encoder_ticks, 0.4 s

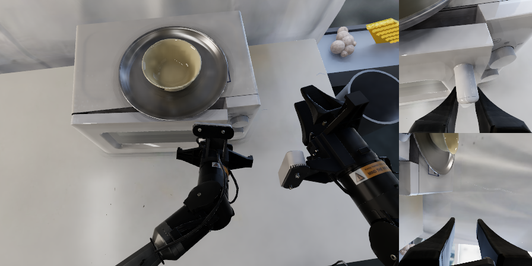R joints 6 64 -66 13 22 -102, 365 -222 409, 95 20 -25, 25 2 97, 29. L joints -53 118 -102 41 51 -63, 379 -89 194, 70 -16 -69, -23 -97 0, 21. Camera 197 -30 781, 34 -4 -94, -11 -99 0
2116,2779,1294,2198,2295,890,29,1451,3392,887,2516,2631,1334,21

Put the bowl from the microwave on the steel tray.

2112,2768,1296,2216,2286,872,30,1463,3435,826,2537,2653,1318,0
